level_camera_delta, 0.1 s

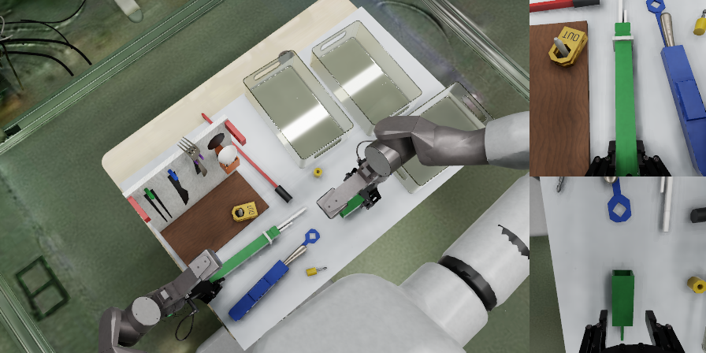R 213 1142 321, -8 99 -7, -59 1 81, 45. L -112 1188 142, 52 76 38, 60 -1 -80, 23. Camera 1206, 0 95 31, 100 0 0

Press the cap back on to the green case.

R503508499500499500501 L500500500500500500477
